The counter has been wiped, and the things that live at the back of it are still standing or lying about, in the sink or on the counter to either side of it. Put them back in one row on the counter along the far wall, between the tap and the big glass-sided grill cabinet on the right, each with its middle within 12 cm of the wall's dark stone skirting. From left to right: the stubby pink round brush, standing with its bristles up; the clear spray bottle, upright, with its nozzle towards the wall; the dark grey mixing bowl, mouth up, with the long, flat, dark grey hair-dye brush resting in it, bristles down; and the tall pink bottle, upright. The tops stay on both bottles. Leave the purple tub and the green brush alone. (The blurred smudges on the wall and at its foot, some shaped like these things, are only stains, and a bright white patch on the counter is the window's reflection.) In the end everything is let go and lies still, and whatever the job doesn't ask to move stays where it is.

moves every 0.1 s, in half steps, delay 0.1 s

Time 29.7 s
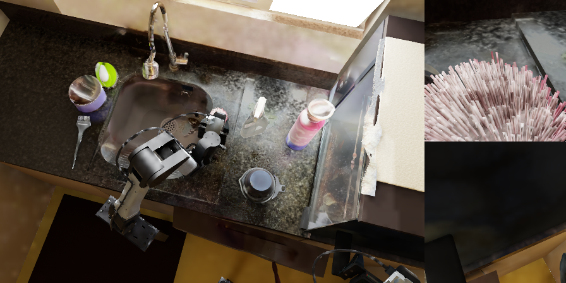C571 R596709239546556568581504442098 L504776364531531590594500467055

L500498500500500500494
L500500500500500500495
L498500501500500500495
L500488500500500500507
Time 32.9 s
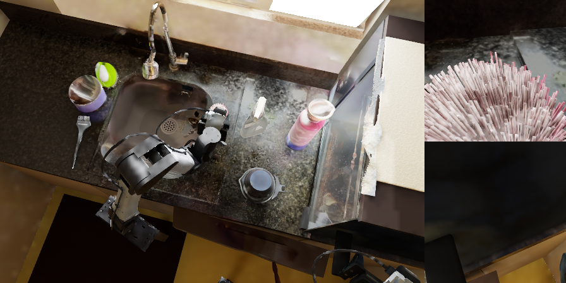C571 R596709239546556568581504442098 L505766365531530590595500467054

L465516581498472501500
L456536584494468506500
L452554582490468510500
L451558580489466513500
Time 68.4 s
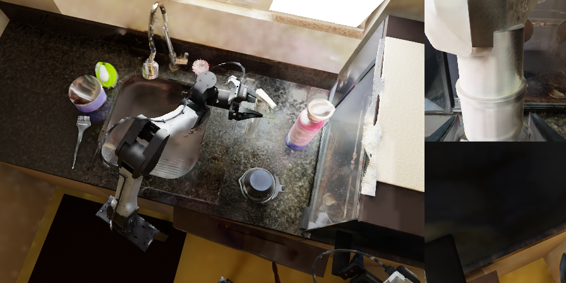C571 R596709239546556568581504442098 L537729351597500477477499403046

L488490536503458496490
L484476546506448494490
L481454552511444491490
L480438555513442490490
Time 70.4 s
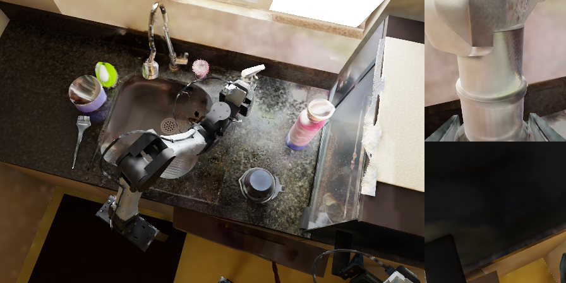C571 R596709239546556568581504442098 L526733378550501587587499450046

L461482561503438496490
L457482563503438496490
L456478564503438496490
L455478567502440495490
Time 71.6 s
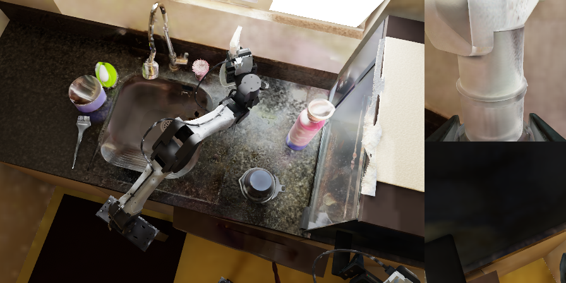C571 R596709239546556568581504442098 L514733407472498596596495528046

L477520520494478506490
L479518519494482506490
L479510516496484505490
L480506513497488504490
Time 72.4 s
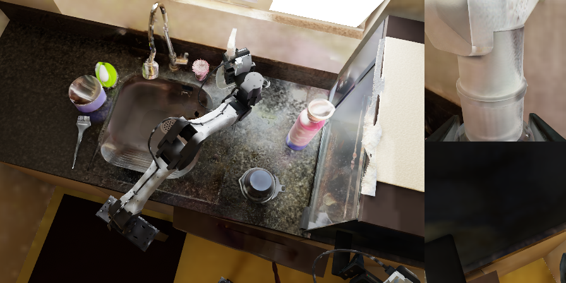C571 R596709239546556568581504442098 L511739409462500592592498538046

L488508507497496504490
L489508509497496504490
L489508509497496504490
L489508509497496504490
L489508509497496504490
L489508509497496504490
L490508506
L493508504
L497508502
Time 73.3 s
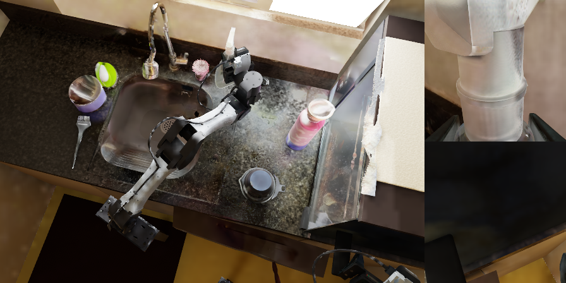C571 R596709239546556568581504442098 L510739410460499592592498540046

L500508500
L502508499
L502508499
L502508499
L502506499
L502506499
L502506499
L502506499
L502506499
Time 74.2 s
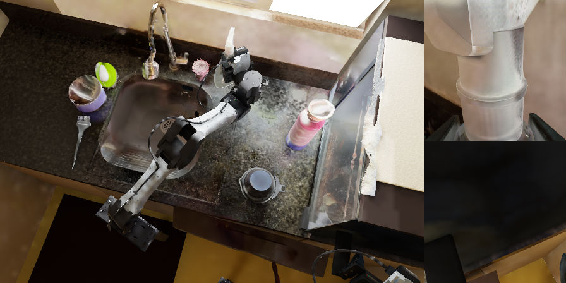C571 R596709239546556568581504442098 L510739410460499592592499540046

L502506499
L502506499
L502506499
L500506500
L499504498
L499504498
L499506498
L500506500498500501540
L500504500498500501540
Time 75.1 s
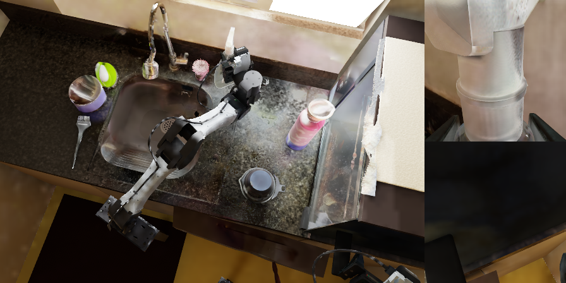C571 R596709239546556568581504442098 L510740410460500592592500540052

L502502499500500500526
L502486499504500495500
L502474499507500492500
L502474499507502492500
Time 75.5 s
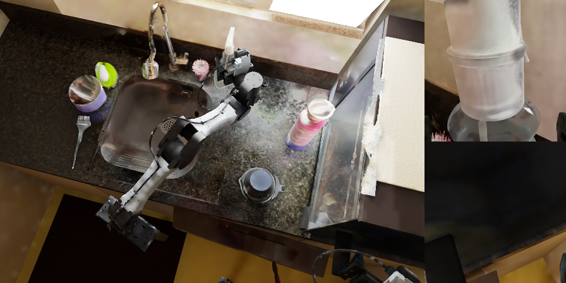C571 R596709239546556568581504442098 L509744410459501591591504541085

R482506508 L505474488507502492500
R461512517 L511472478506502494500
R439520527502498499500 L517470461506500494500
R427520534 L522458449507500492500
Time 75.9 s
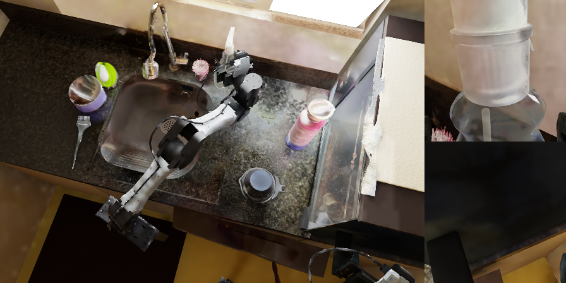C571 R594710240546557569581505442098 L509745410459502591591504541085

R427522534503500498500 L529444438509500491500
R453516522 L525434450510500490500
R456518520504502500500 L519430448511506487500
R454520524506500499500 L513436442509512488500
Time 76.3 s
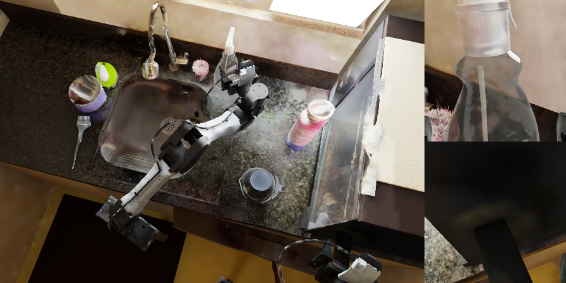C571 R580713246543555572584504446098 L513747402460502591591505540085

R438528532506496499500 L515442432509518488500
R452518525506498499500 L518438446510518485500
R459514530507496496500 L521440456512524484500
R461518538509494495500 L517444465512528484500
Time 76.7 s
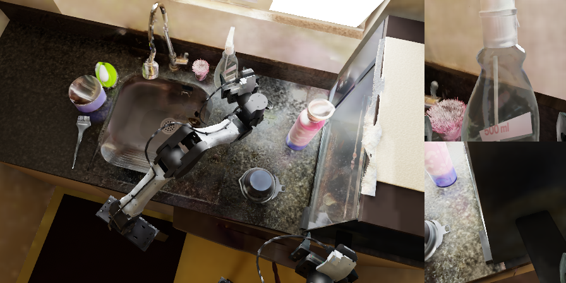C571 R569717251539552576587505451098 L514745392465502594594505535085

R452528550510488494500 L511450466510534485500
R468520536509494495500 L513448474510528485500
R482510545513496490500 L519444476511532482494
R488506557519496485500 L521446477511534482494
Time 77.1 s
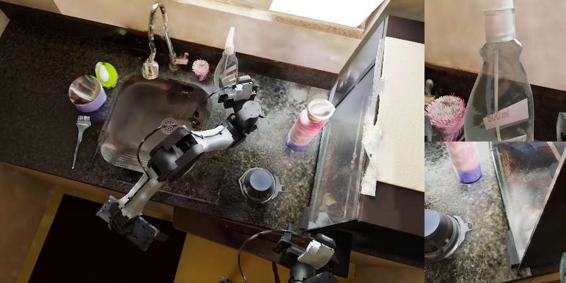C571 R559722258532550581592506460098 L514745388476502597597504524083

R484518573521492484500 L518452471509538483500
R495506556520498487500 L520450478509532483500
R514492561525506484500 L518448479509534483500
R527486572530508481500 L516450475509536483500
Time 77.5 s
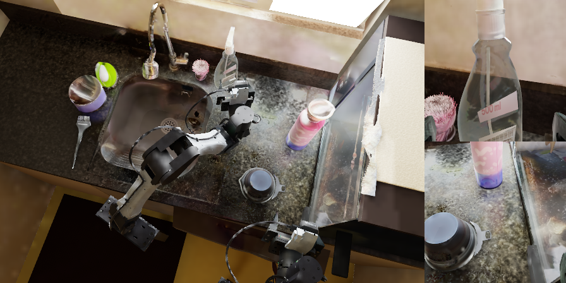C571 R553728268526544586595504469098 L514744385489503599599501511079

R527498588532508480500 L511454471508538486500
R527494569530508483500 L514450476510532485500
R533478571533512481500 L516448475509532483493
R535468574538512481500 L513450470509534483493
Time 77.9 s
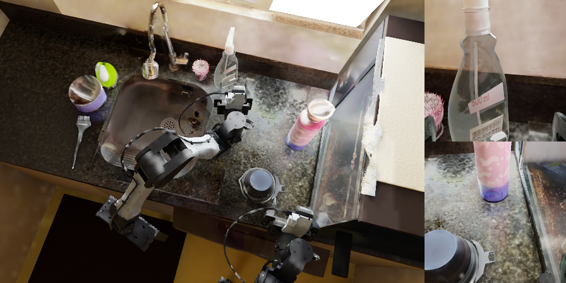C571 R555735279526538589596502471098 L515745380504504600600500496077

R531472588539510483500 L507452464507536484500
R526474568533510486500 L507448471509530483500
R530474566533510486500 L506446467509532483495
R530462570537510484500 L507450459509534483495
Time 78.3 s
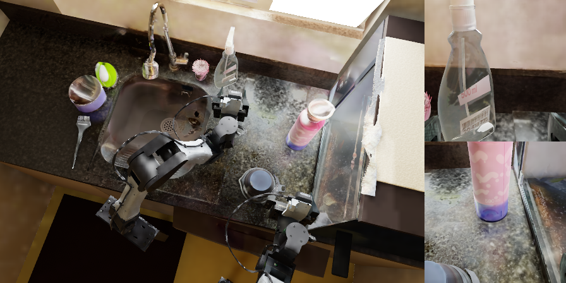C571 R558738291529529591595500470098 L515744375518505598598497482071

R532476581534508488500 L504454450507536484500
R525470566531508490500 L507450459509530483500
R527452569534508488500 L508448449509530483494
R530444577536508487500 L509450438509532483494
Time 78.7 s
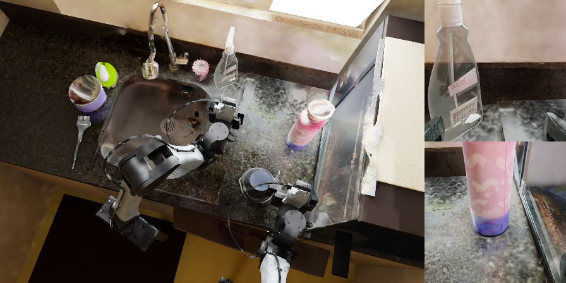C571 R560744302531523592595500469098 L514744369531505595595495469066

R533462587533506489500 L507454423509536483500
R526472568527506492500 L509450435509532483500
R524476564526506493500 L517450428511534482494
R526474570527506492500 L516450422509534483494
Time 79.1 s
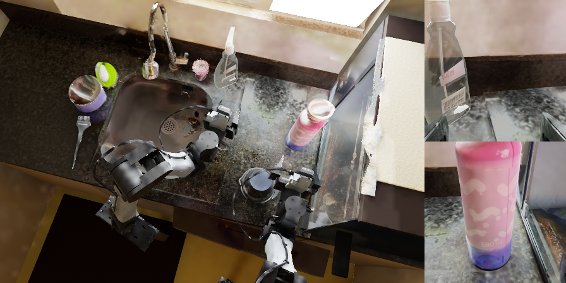C571 R564744313532515594595499468098 L512744361541505591591493459062

R528482583526506493500 L512456411510538485500
R523486565522506494500 L512452427510532485500
R514482533516506496500 L511452425509534483493
R509474511514506497500 L510454423509536483493
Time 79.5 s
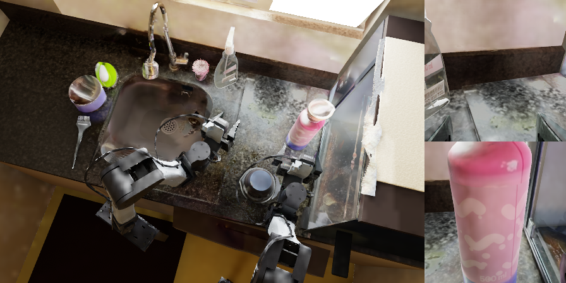C571 R568746325532507594595499468098 L512744349555504583583491445055

R506472503512506498500 L510458419507536484500
R505478504511504499500 L512456436507530484500
R505480504509504500500 L513456445507528484492
R505482504509504500500 L508460449507526484492
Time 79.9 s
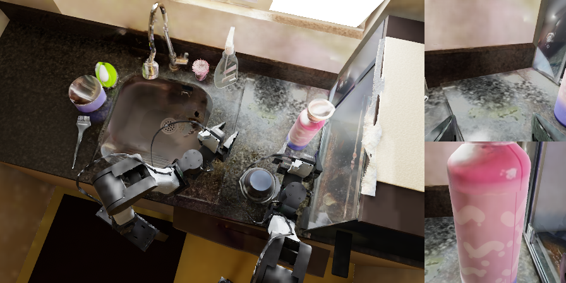C571 R568744325533504594594499467098 L512743340566502575575489435048

R505486504506504499500 L506464453507524487495
R502492503 L508462457507522487500
L508460461508520486500
R500506500 L506462462507520487500
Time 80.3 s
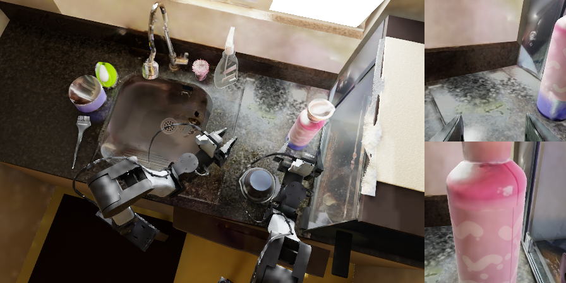C571 R568741326535501594594499465098 L512743335571502570570488429042

R500506500 L506464465507518487500
R500504500 L506462465507518487500
L505462468507516487500
L506464474508514489500
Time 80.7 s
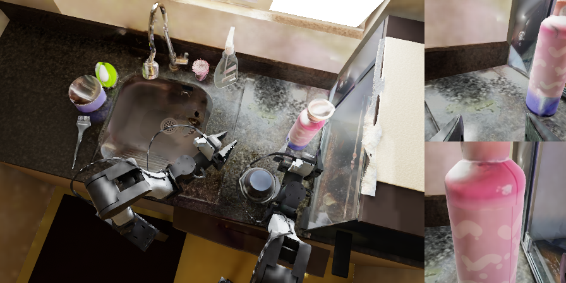C571 R569742326535501594594499465098 L512742332575501566566488426042

L506464478508510489500
L506466483506508490500
L505466484506508490500
L504468486506508490500
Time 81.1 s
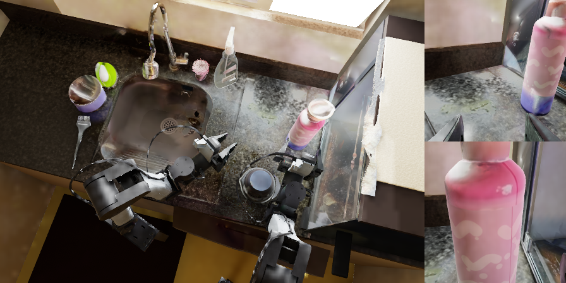C571 R569742326535501594594499465098 L512742330577500564564487424042

L504468486506506490500
L503474489505506493500
L502482492503504494500
L500492496
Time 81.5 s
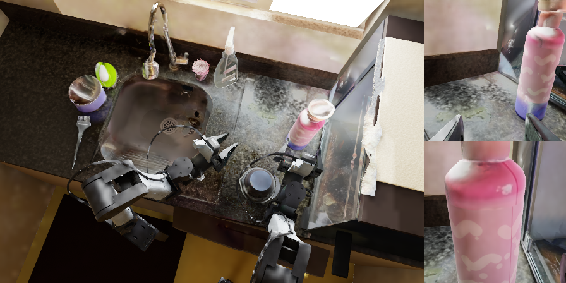C571 R569742326535501594594499465098 L513738329578496562561487422042

hold
hold
hold
hold
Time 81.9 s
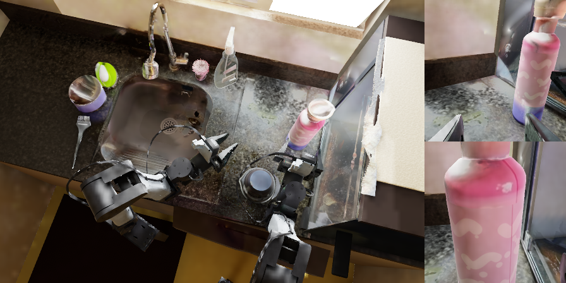C571 R569742326535501594594499465098 L513737329579494562561486422042

R505500520
R512498542 L501504502
R519500563
R517508564
R514516549
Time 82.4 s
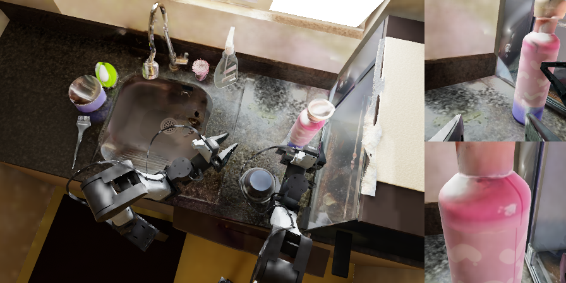C571 R571740333535499594594499465098 L513737329579494562561486422042

R511518540
R511516535
R511512533
R508512527
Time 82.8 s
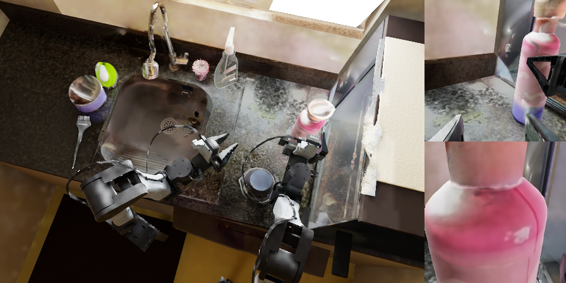C571 R573741340534500594594499466098 L513737329579494562561486422042

R507512521
R504514516
R506514515
R504512516
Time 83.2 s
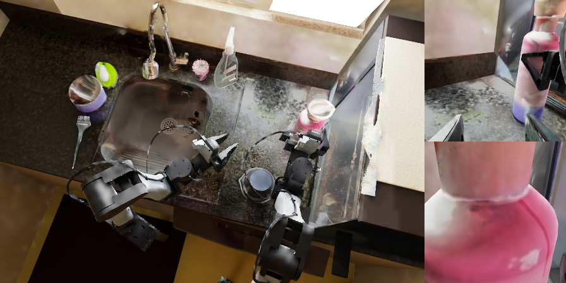C571 R574741343534500594594499466098 L513738329579495562561486422042

R506512519
R504510516
R503510510
R500512504
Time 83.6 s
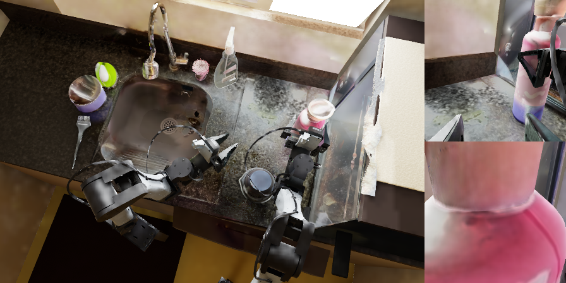C571 R575741346534500594594499466098 L513738329579495562561486422042

R500512504
R502510503
R502510503
R501508502
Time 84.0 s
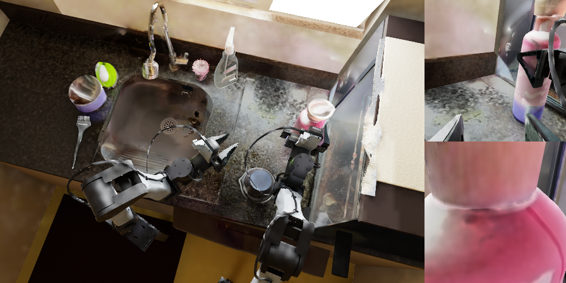C571 R575742346534501594594499466098 L513738329579495562561486422042

R500504500
hold
hold
hold
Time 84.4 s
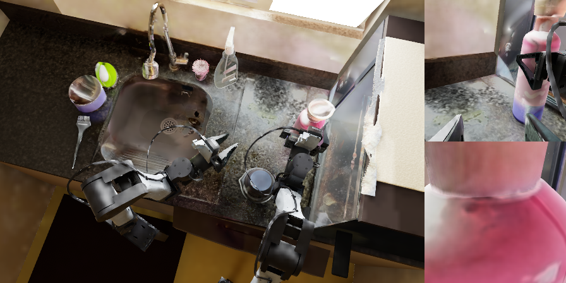C571 R575743346535502594594499465098 L513738329579495562561486422042

hold
R500500500502500499461
R500500500502500499461
R500498500502500499479
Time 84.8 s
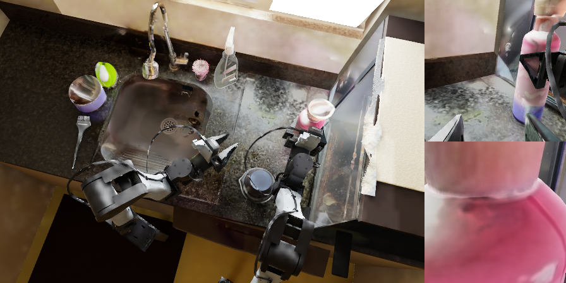C571 R575742346535502594594499465077 L513738329579495562561486422042

R500500500500500500485
R500500500500500500486
R500500500500500500486
R500490500
R500478500
R500454500
R499430498
R498432497
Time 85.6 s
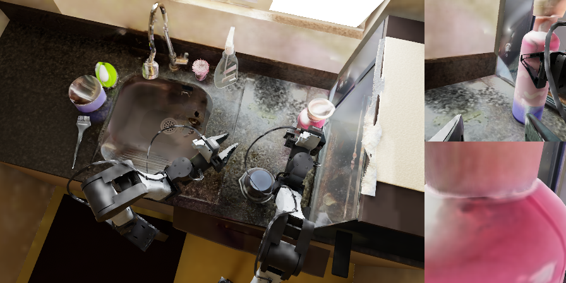C571 R575742346535502594594499465073 L513738329579495562561486422042

R497434495
R497434495510500497490
R498434497511500496490
R497434495511500496490
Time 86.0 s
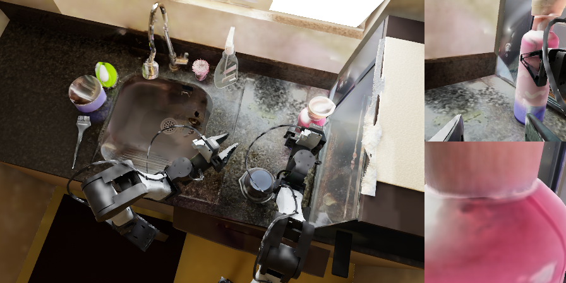C571 R576742347535507593594500465073 L513738329579495562561486422042

R497434495511500496490
R498434497513500495490
R499436498515500494490
R499436498518500495490
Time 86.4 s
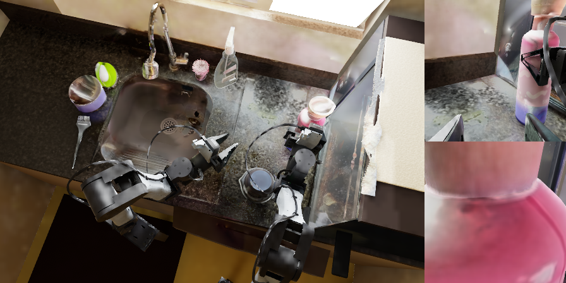C571 R575742346535510593594500465073 L513738329579495562561486422042

R500438500519500494490
R500442500517500493490
R501454502515500494490
R501466502511500496490
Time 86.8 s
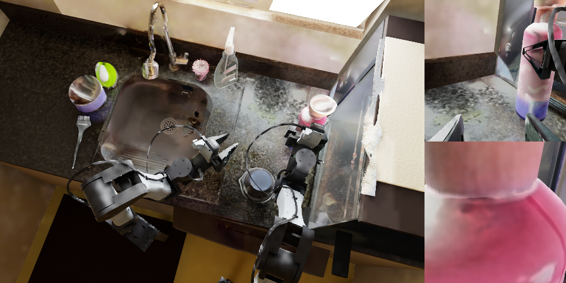C571 R575738346535507593594500465073 L513738329579495562561486422042

R501478502510500497490
R501488502505500497490
R501494502
hold
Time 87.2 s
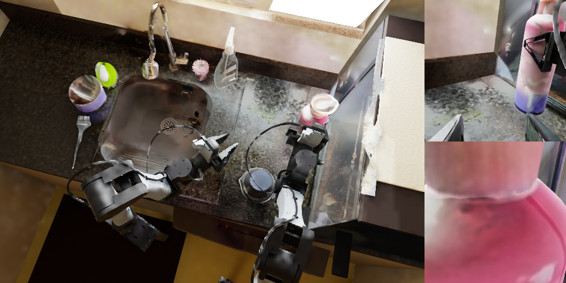C571 R575734346535502594594499465073 L513738329579495562561486422042

hold
R501506502
R500508500
R500508500
R500508500
R500508500
R503508514
R506508527
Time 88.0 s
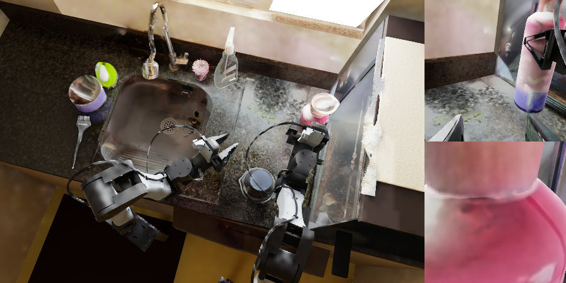C571 R575733346535501594594499465073 L513738329579495562561486422042

R511510556
R515528576495500503490
R513556573487500505490
R514580575479500507490
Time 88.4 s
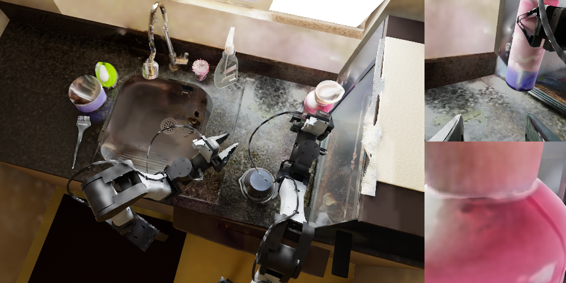C571 R577724353535492593594499465073 L513738329579495562561486422042

R517588580477500508490
R523578590479502507490
R517572566481502506490
R514568566483500507490
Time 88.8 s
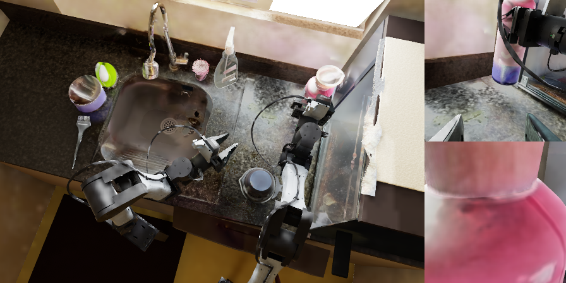C571 R579726367534493594594500466073 L513738329579495562561486422042

R515566572485500506490
R518562582489500504490
R514568566487500505490
R509588550482500505490
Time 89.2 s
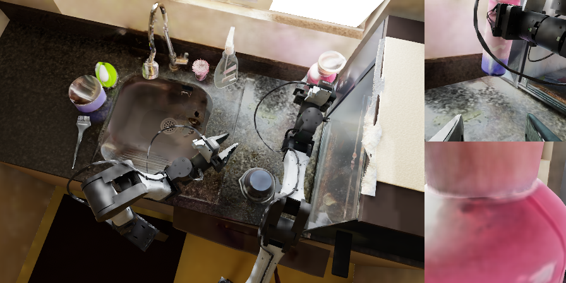C571 R582724378534491594594500466073 L513738329579495562561486422042

R509600541479502507490
R509602536481502506490
R509602532481502506490
R507594526482500508490
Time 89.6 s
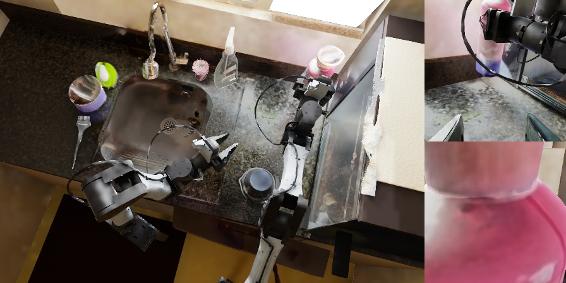C571 R582728383534492594594500466073 L513738329579495562561486422042

R505580518483500507490
R504572511485500506490
R502568508487500505490
R502570508489500504490
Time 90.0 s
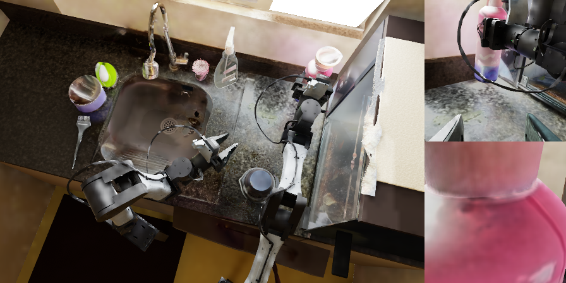C571 R583733386534496594594500466073 L513738329579495562561486422042

R502576508489500504490
R504576507489500504490
R503568505489500504490
R503560505490500503490
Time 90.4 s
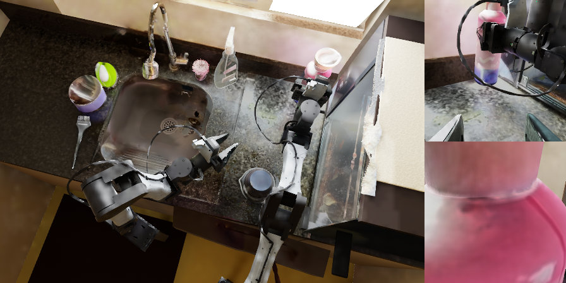C571 R583736386534498594594500466073 L513738329579495562561486422042

R502554503490500503490
R502554503490500503490
R502554503490500503490
R502554503490500503490
R502552503490500503490
R502546503493500504490
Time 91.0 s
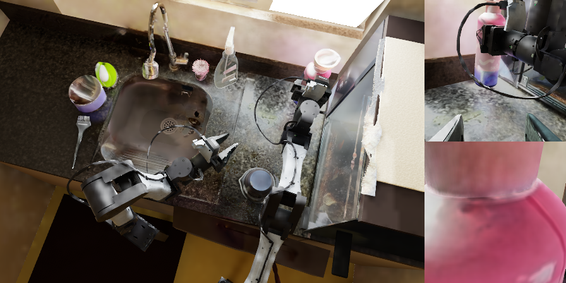C571 R583739386534499594594500466073 L513738329579495562561486422042

R501530502
R500510500
R500508500
R500506500
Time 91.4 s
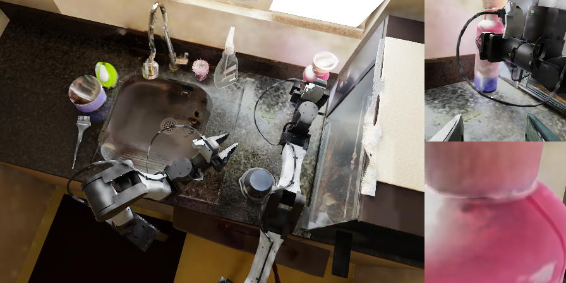C571 R583742386534500594594500466073 L513738329579495562561486422042

R500508500
R500506500
R500506500
R500506500
R500506500
R500506500
R500506500
R500506500
R500506500
R500506500
R500506500
R500506500
R500506500
R500506500498500501525
R500506500498500501525
R500506500497500499518
R500512500
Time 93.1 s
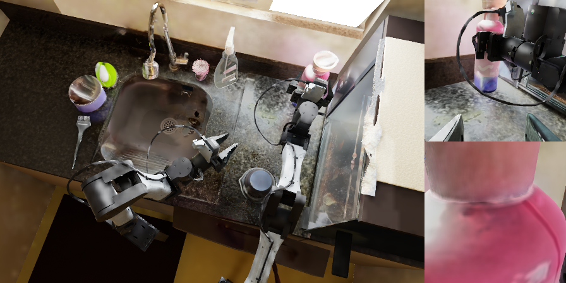C571 R583741386535499594594500465097 L513738329579495562561486422042

R500512500
R500512500
R496510489
R493510479
R483502452
R475476431
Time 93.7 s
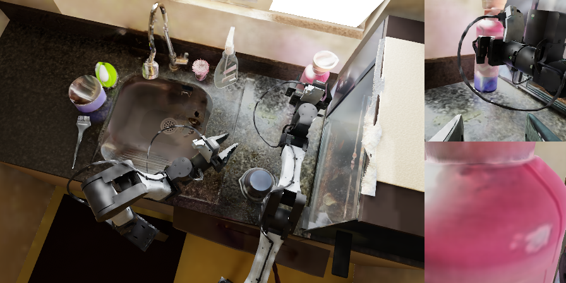C571 R583746384534504594594500465097 L513738329579495562561486422042

R479452445510500497500
R477432442516502496500
R471442436514504497500
R464470419504506500500
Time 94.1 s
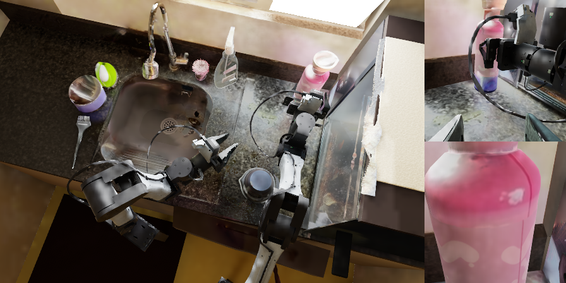C571 R579744375535505594594500465097 L513738329579495562561486422042

R461476419502510503500
R461480419498512505500
R461484419498514508500
R463494418494518510500
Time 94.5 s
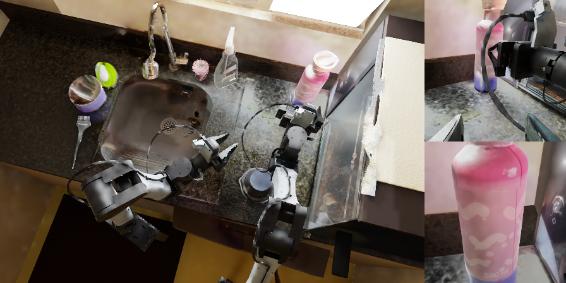C571 R572743362538509592593500462097 L513738329579495562561486422042

R463504418492522511500
R465512417488524511500
R464520415486524512500
R467526413484524512500
